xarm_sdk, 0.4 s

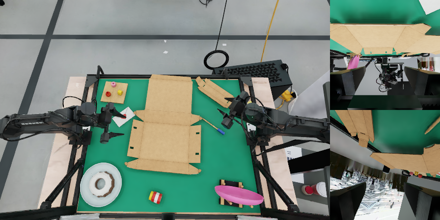R 126 -266 151, 62 64 -45, -78 56 -29, 61. L 15 218 147, -1 -88 -48, 100 -3 2, 80. Camera -284 9 1012, 40 1 -91, 1 -100 -1
right.set_servo_cartesian([125.6, -266.0, 150.9, -147.7, 57.4, -97.5])
right.set_gripper_position(647)
left.set_servo_cartesian([15.2, 218.3, 146.7, 177.3, 61.1, 86.1])
left.set_gripper_position(850)

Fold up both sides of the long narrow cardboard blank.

right.set_servo_cartesian([138.7, -271.4, 132.7, -149.7, 50.1, -103.3])
right.set_gripper_position(564)
left.set_servo_cartesian([3.9, 215.4, 124.6, 178.6, 52.8, 85.2])
